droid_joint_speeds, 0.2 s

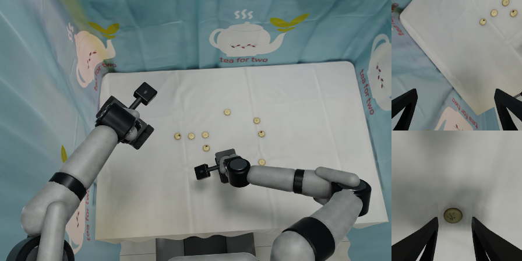R joints -48 43 -82 -119 -15 57 -53, 331 -78 29, 1 2 -100, 98 20 1, 39. L joints -128 44 -110 -95 97 55 -15, 399 196 351, 29 2 -96, -63 -75 -20, 89. Camera 55 21 1258, 33 0 -94, -5 -100 -2

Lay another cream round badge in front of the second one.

[-0.01, -0.01, -0.01, -0.02, 0.00, 0.03, 0.00, 0.55, 0.00, 0.00, 0.00, 0.00, 0.00, 0.00, 0.00, 0.01]
